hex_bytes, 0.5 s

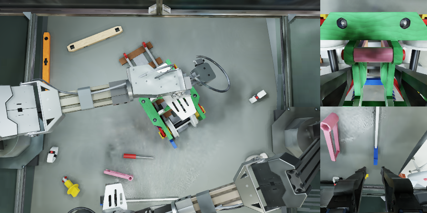R -155 781 -194, -50 86 -1, 5 2 -100, 28. L 33 743 116, 0 100 0, 52 0 -85, 53. Camera 845, 1 99 13, 100 -1 0

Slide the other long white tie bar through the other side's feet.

8218128E78057E2843904800800800800800800506
